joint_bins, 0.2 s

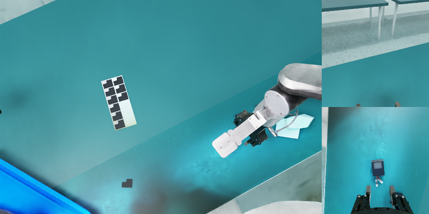R joints 55 77 -80 -124 5 33 62, 259 -233 52, -3 19 -98, 98 18 0, 37. L joints -16 30 -5 -95 -14 55 -29, 569 326 156, 79 -24 -57, -27 -96 2, 69. Camera 178 42 976, 25 -12 -96, -43 -90 0

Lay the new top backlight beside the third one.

128 122 126 125 125 134 128 139 128 128 128 128 128 128 128 255
